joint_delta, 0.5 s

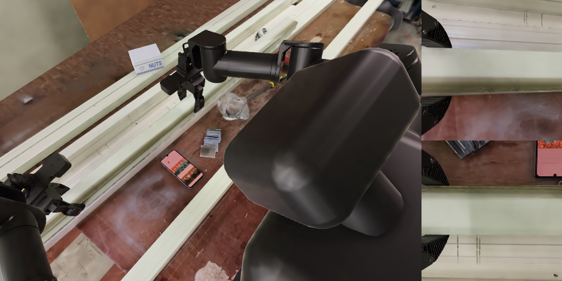R joints -47 -40 50 -70 26 24 75, 539 -332 89, 9 6 -99, 99 -9 8, 64. L joints -57 22 -52 -43 -20 3 -71, 584 189 87, 5 -32 -95, -99 8 -8, 64. Camera 67 158 882, 33 -43 -84, -80 -60 0

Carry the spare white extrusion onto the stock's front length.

R502515506531500486483459 L492477493562496467520459
